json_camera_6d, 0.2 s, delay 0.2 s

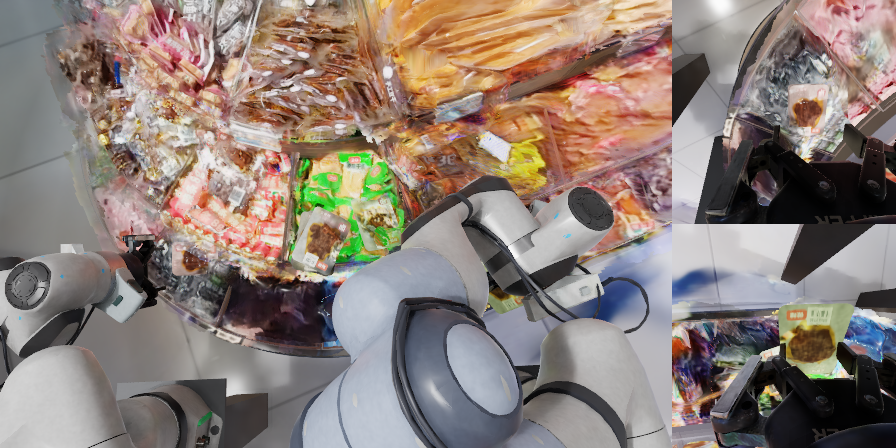R 321 117 991, -6 41 91, -93 32 -21, 65. L -366 93 1055, 22 1 98, -4 -100 2, 78. Camera 1852, 0 -28 -96
{"right": {"position": [0.321, 0.117, 0.991], "rotation": [0.373, 0.857, -0.355, -0.925, 0.318, -0.206], "gripper": 0.065}, "left": {"position": [-0.366, 0.093, 1.055], "rotation": [-0.976, 0.047, 0.215, -0.043, -0.999, 0.022], "gripper": 0.078}}

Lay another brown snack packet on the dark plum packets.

{"right": {"position": [0.329, 0.097, 1.062], "rotation": [0.449, 0.889, -0.089, -0.885, 0.430, -0.177], "gripper": 0.064}, "left": {"position": [-0.366, 0.093, 1.055], "rotation": [-0.976, 0.045, 0.214, -0.042, -0.999, 0.022], "gripper": 0.078}}
